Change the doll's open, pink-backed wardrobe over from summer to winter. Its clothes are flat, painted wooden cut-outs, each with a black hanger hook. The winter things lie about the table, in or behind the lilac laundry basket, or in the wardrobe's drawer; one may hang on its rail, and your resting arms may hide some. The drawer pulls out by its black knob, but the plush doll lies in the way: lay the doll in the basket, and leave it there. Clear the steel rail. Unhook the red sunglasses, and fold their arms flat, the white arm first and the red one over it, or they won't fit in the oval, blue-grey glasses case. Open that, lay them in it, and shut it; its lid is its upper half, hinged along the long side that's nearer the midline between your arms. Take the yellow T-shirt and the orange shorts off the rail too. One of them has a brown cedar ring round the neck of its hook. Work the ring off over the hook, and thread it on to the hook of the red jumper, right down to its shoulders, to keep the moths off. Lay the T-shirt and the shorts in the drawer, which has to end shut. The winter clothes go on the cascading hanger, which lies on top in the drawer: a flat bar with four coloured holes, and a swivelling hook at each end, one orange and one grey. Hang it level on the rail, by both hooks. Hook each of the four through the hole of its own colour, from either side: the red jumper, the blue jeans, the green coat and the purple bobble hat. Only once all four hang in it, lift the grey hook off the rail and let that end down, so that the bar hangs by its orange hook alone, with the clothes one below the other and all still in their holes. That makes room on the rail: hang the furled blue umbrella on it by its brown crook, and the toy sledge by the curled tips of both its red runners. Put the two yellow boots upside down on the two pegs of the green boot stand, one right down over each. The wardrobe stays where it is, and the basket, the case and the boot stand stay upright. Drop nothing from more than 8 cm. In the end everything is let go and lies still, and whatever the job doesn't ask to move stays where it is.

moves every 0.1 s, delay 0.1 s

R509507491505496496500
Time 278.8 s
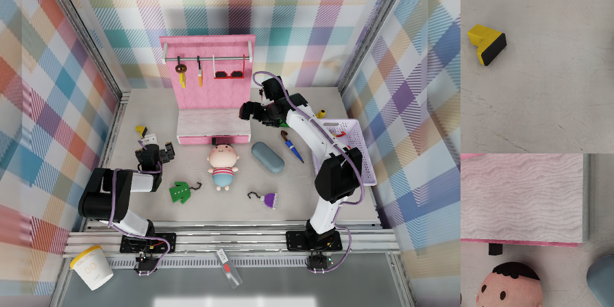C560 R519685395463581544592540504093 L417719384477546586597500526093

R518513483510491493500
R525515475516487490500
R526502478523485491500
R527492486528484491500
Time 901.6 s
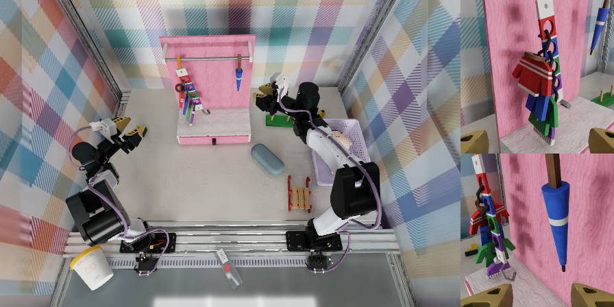C560 R520656399423512563564503577033 L415666376563492577577500437057

R523533467483514492540
R523533466483514491540
R522534467483513491539
R523536465482513491519
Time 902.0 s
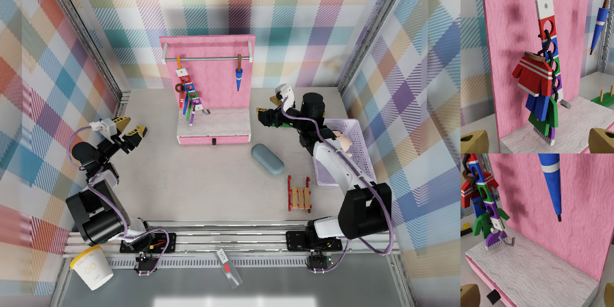C560 R526661391431524568572509569076 L415666376563492577577500437057

R523538463481513491510
R521539463482512492500
R521539461481513492500
R522540460480514492500
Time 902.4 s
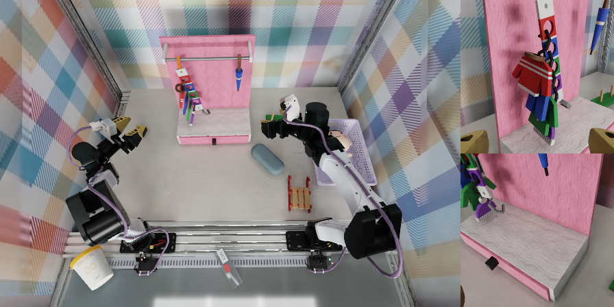C560 R533668381442539571580512558090 L415666376563492577577500437057

R521538462481513492500
R523539460480513492500
R524541459480514492500
R523540460481513492500
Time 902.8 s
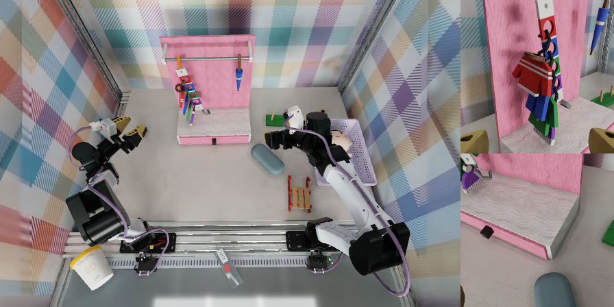C560 R538673373451551571586514549090 L415666376563492577577500437057

R524540458480514492500
R525540458480514492500
R525539459481514492500
R526540457480514492500
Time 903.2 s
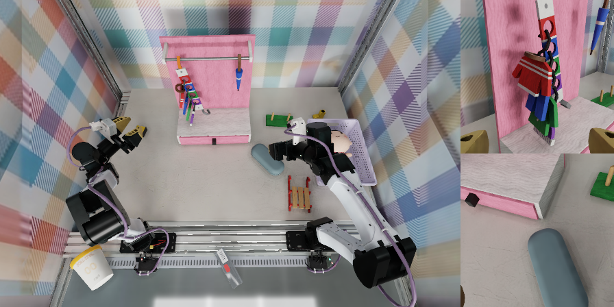C560 R544681361463565566592516536090 L415666376563492577577500437057

R527540456480514491500
R525539458481514491500
R526539456480514491500
R527540454480514491500
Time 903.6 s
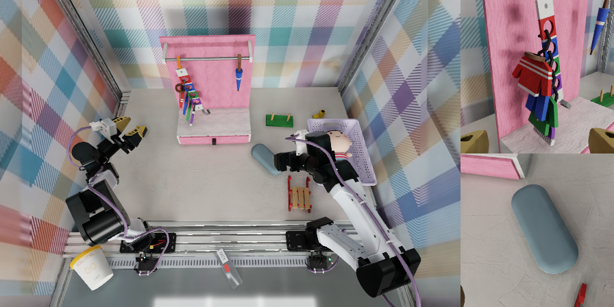C560 R548687353472575560596515525090 L415666376563492577577500437057

R527538456481514491500
R528538454480514490500
R529537453480514490500
R528536455481513490500
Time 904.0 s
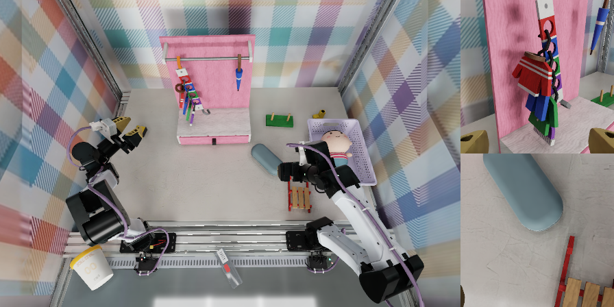C560 R555695342484586549599513511090 L415666376563492577577500437057

R529536453481514489500
R528536453481513489500
R528534455481513489500
R524527463485510491500
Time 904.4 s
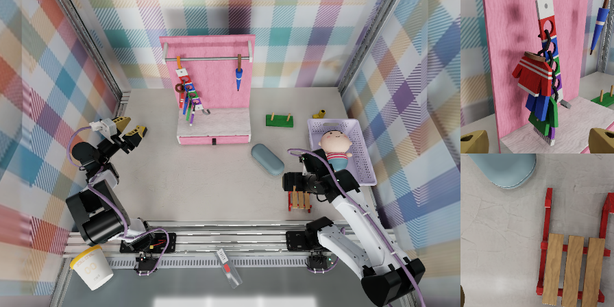C560 R559702333492592539600509500090 L415666376563492577577500437057

R520527473489507492500
R517529480492505493500
R515530484492504493500
R513526488494504494500
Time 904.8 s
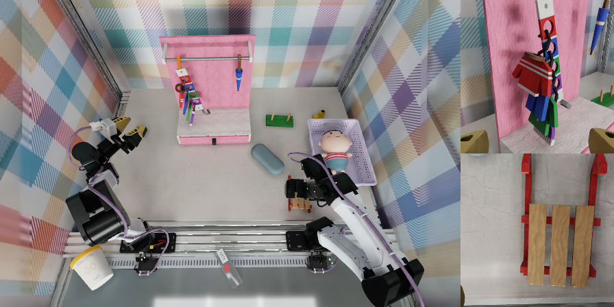C560 R562709327497596529600504495090 L415666376563492577577500437057

R512521493497504495500
R511519495498504496500
R511518495499504496500
R510518495499503496500
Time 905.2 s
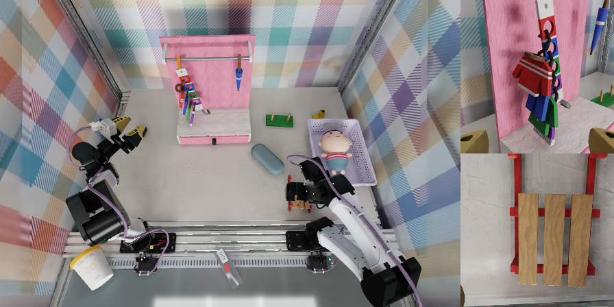C560 R564712326499596528600503493090 L415666376563492577577500437057

R509518495498503496500
R509516495498503496500
R509512495499502496500
R509511494499502496500
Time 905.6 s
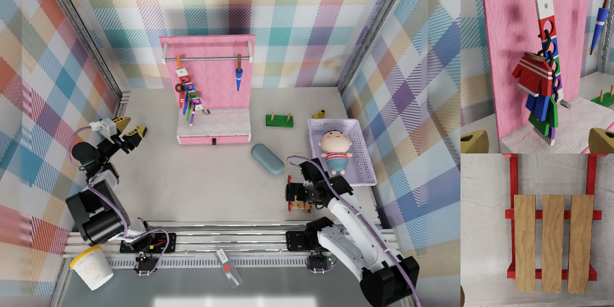C560 R564714326499596528600504492090 L415666376563492577577500437057

R509511493498502496500
R509511493498502496500
R509510493498502495500
R509510493498502495500
R509510493498502496500
R509510493498502496500
R508510493498501496500
R508510493498501496500
R508510493498501496500
R508510493498502496500
R508510492498502496500
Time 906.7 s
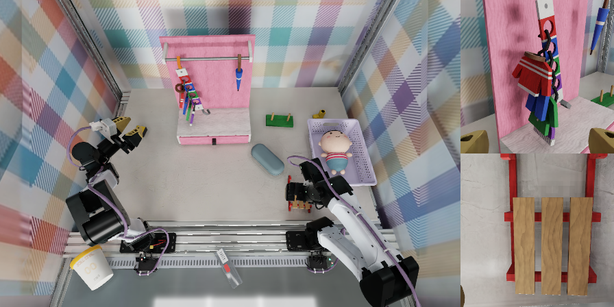C560 R564715326499596528600503492090 L415666376563492577577500437057

R507508494498501496500
R507507495499501497500
R506506495499501497500
R506506495499501497500
R506506495499501497500
R506506495499501497500
R506506495499501497500
R506506495499501497500
R506506495499501497500
R506506495499501497500
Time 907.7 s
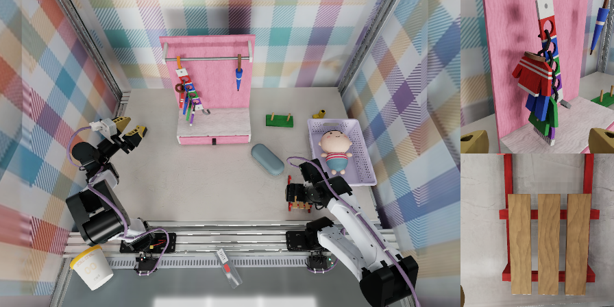C560 R565716326500596527600502491090 L415666376563492577577500437057

R505505495499501497500
R504503497
R502501498
R501501498
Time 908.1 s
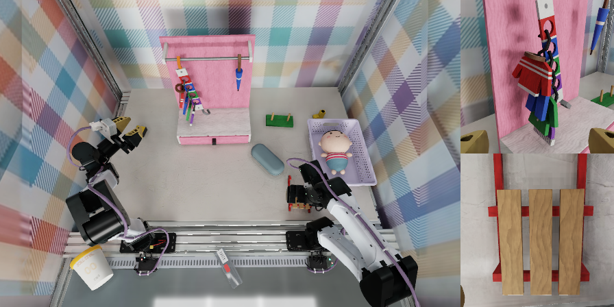C560 R566717325503596526600500491090 L415666376563492577577500437057

R501501498
R500511502
R500519505501500500500
R499519506
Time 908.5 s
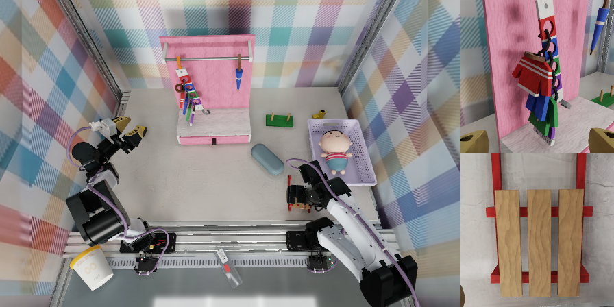C560 R566720325503596526600499491090 L415666376563492577577500437057

R498516510503499501500
R498512512503499501500
R498513511503499501500
R497512509502498501500
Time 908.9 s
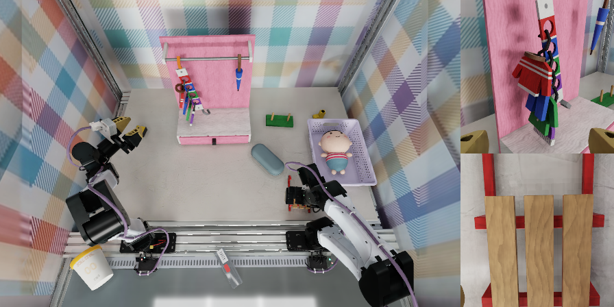C560 R566725327503596528599500490090 L415666376563492577577500437057

R497510508502498501500
R498506507
R499506505500499500500
R500507503499499500500
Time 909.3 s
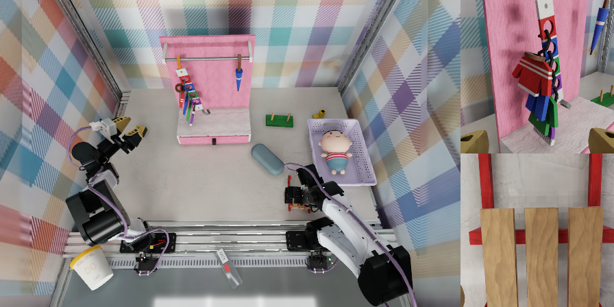C560 R566727329503596529599500490090 L415666376563492577577500437057

R502510500497500499500
R502508500497500499500
R501505500
R500502501
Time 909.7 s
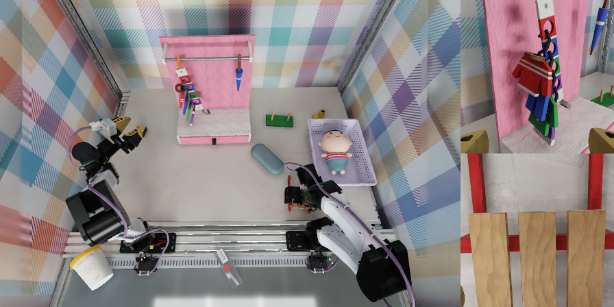C560 R566729329504596527599499489090 L415666376563492577577500437057

hold
hold
R500503500496498499500
R500505499493499498500
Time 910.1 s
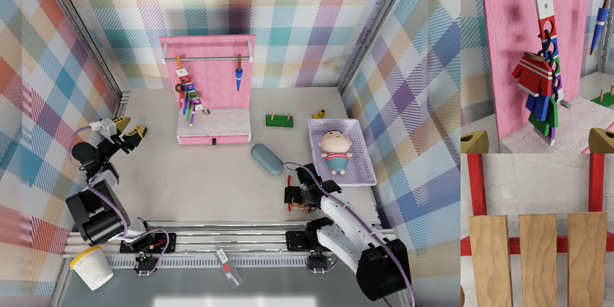C560 R566729329504596526599499489090 L415666376563492577577500437057

R500504500494499499500
R498499503
R497495506502499501460
R497494506502498501460
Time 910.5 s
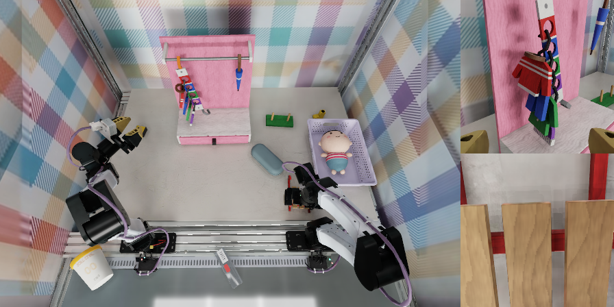C560 R567732327507598518599495489083 L415666376563492577577500437057

R497494506502498501460
R497494506502498501460
R497494505502499501460
R497494505
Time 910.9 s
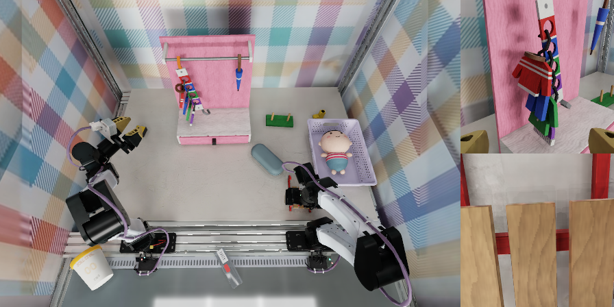C560 R567732327507598519599495489082 L415666376563492577577500437057

R497494505
R497494505
R497494505
R497494505
R497494505
R498496504
R499498501
hold
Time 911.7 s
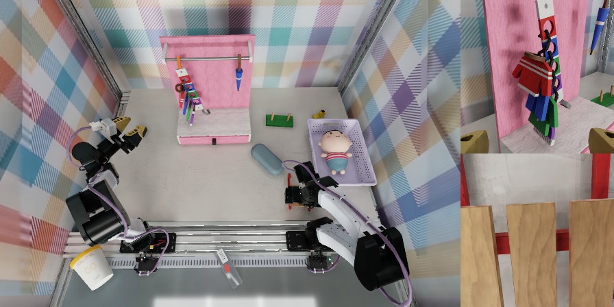C560 R567731328506598520599496489082 L415666376563492577577500437057

R499499500500499501514
R499499500500499501509
R499499500500499501508
hold
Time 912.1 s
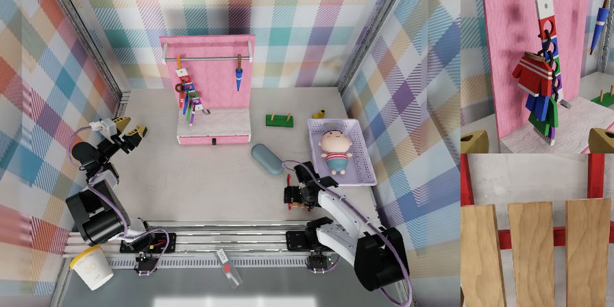C560 R567731328506598521599496489091 L415666376563492577577500437057

hold
hold
hold
hold
hold
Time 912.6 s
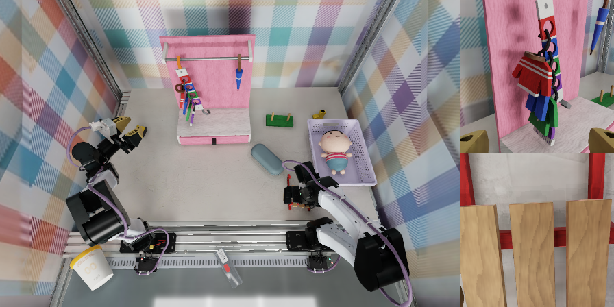C560 R567731329506598521599496490091 L415666376563492577577500437057

hold
R499496498
R499492497
R500489496
R500488493
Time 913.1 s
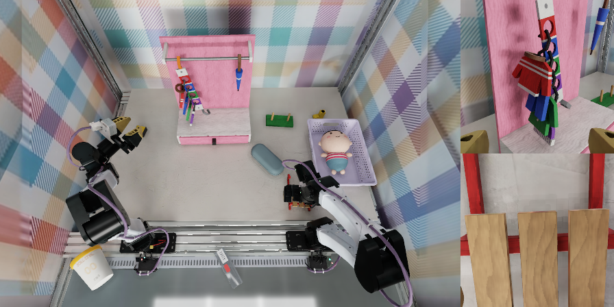C560 R566729330505597524599498490091 L415666376563492577577500437057

R501476485499500500500
R501463479501501500500
R501470480
R502487481496501499500
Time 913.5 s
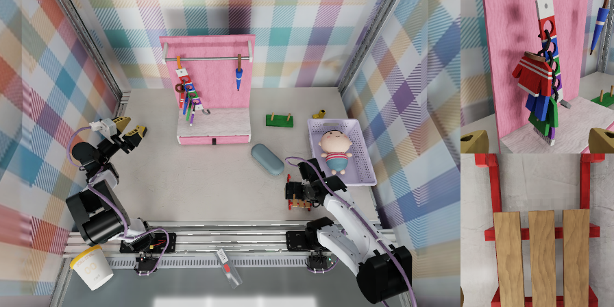C560 R565718330502595531600501491091 L415666376563492577577500437057

R505504482492502497500
R505508485492502497500
R504507489494502498500
R503506492495502498500
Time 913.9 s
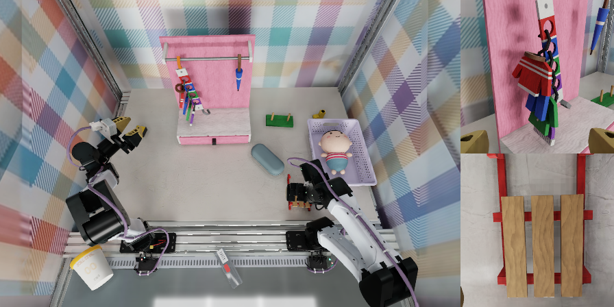C560 R565716327502595530600501492091 L415666376563492577577500437057

R503506492495502498500
R502506493496502498500
R502506493496502498500
R502506493496502498500
R503506493496502498500
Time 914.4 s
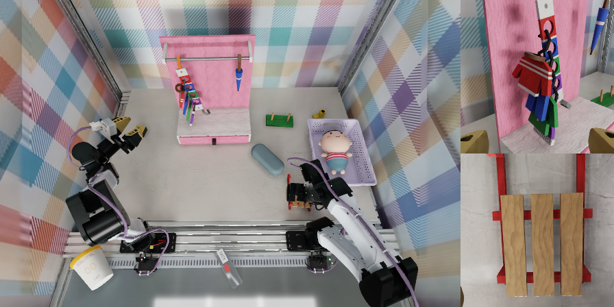C560 R565716327502595530600501491091 L415666376563492577577500437057

R503506493496502498500
R503505494496502498500
R503505494496502498500
R503505495497501498500
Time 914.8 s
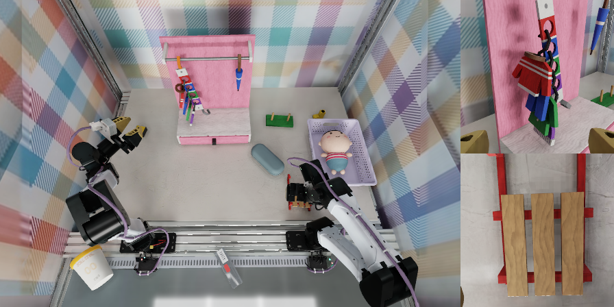C560 R565716327502596529600501491091 L415666376563492577577500437057

R503505495497501498500
R503504495497501498500
R503504495497501498500
R503504495497501498500
R502504496497501498500
R502504496497501498500
R502504496
R503503497
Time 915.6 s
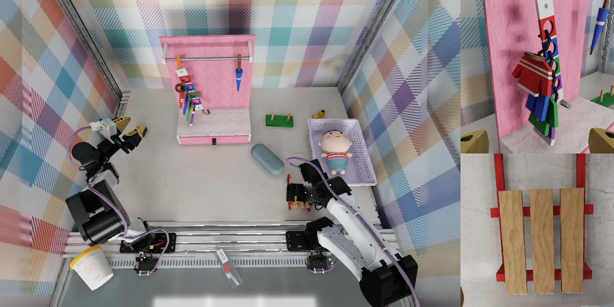C560 R565716327502596528600501490091 L415666376563492577577500437057

R503503497
R503503497
R503513501499500498500
R503521504498498498500
R504526505498498497500
R502524508499497498500
R501519511502498499500
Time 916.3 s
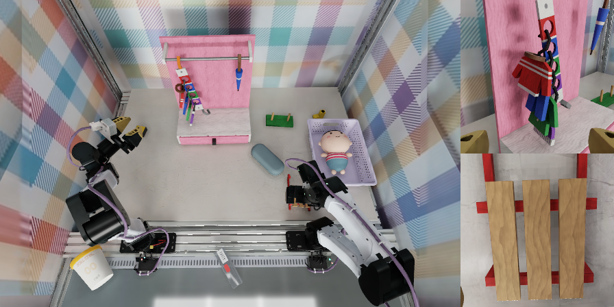C560 R566722326504597523600498491091 L415666376563492577577500437057

R500513510503498500500
R500513508503498500500
R500513507503498500500
R501514506
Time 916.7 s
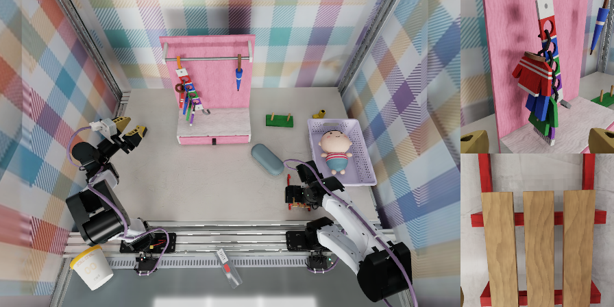C560 R566725328504597524600498492091 L415666376563492577577500437057

R501514506
R501514506
R501514506
R501512505
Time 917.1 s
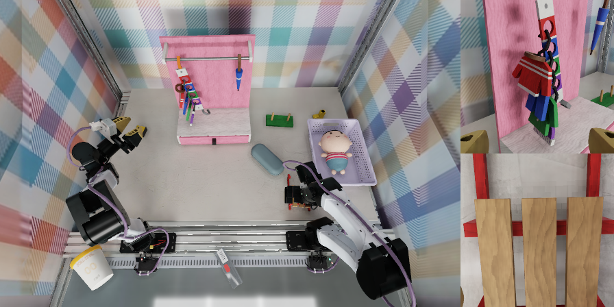C560 R566727328504597524600498492091 L415666376563492577577500437057

R500509504
R500506503
R500506502
R501506501
